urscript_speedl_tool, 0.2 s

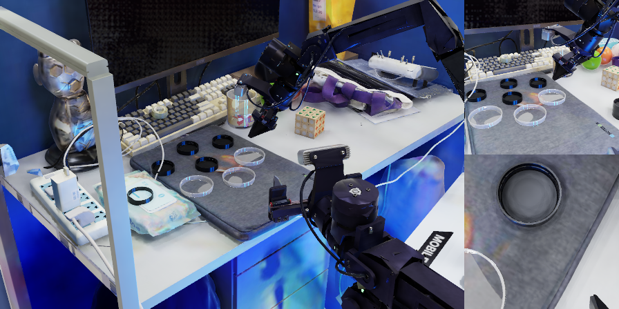R 57 642 1218, -51 85 15, 27 0 96, 72. L 116 527 816, -30 -1 95, 95 1 30, 88. Camera 725, 0 51 86, 100 0 0

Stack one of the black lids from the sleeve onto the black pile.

speedl(in_tool([0.057, -0.003, 0.032, 0.00, 0.12, 0.00]), a=5) # right
rq_move(46) # right
speedl(in_tool([0.000, 0.000, 0.000, 0.00, 0.00, 0.00]), a=5) # left
rq_move(0) # left
